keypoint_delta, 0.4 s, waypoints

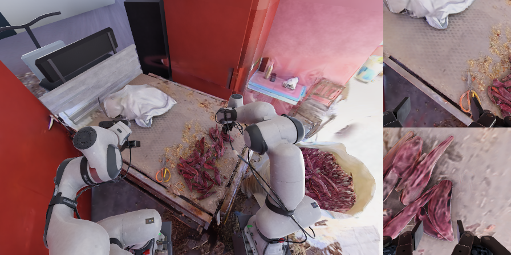R 272 1018 785, 0 100 -1, 78 0 63, 53. L -325 691 446, -4 87 49, 100 0 7, 89. Camera 1093, -1 78 63, 100 1 0

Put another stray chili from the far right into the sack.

R516521515469480469455508468
